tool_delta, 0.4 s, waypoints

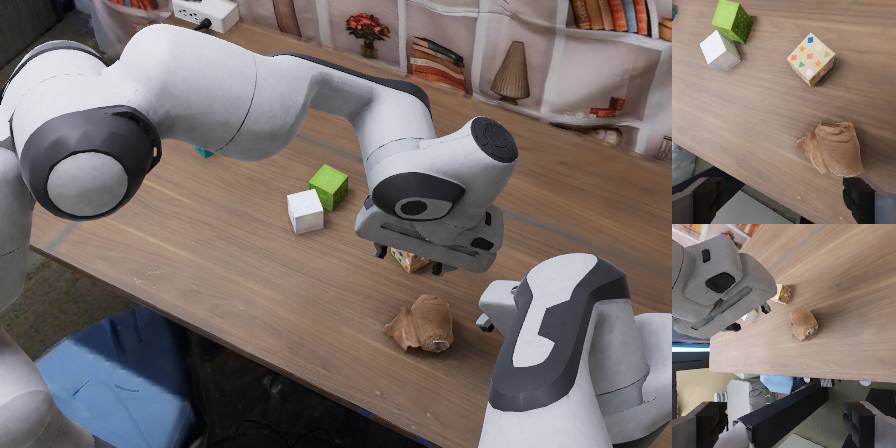R 215 817 436, -49 75 45, 63 66 -41, 78. L 115 918 639, -27 96 5, 95 28 -15, 78. Camera 1110, 0 79 61, 100 0 0

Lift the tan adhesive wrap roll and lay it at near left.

R501501499503499500500 L503607550525489474500
